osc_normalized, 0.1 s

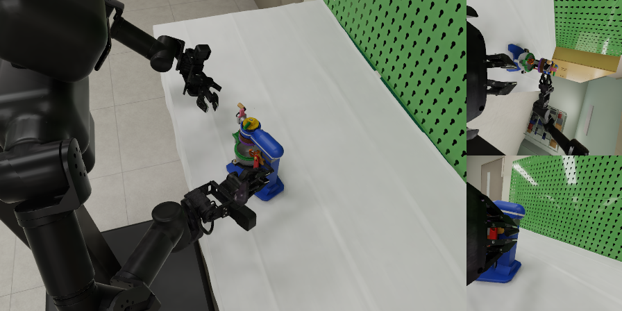R 472 -81 159, 90 38 -19, -8 -29 -95, 21. L 379 231 156, 17 -97 -16, -94 -21 27, 30. Camera 242 -662 1050, 14 60 -79, 97 -23 0

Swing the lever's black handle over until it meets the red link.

[-0.004, 0.005, -0.028, 0.103, 0.049, -0.026, 0.61, 0.000, 0.000, 0.000, 0.000, 0.000, 0.000, 0.40]
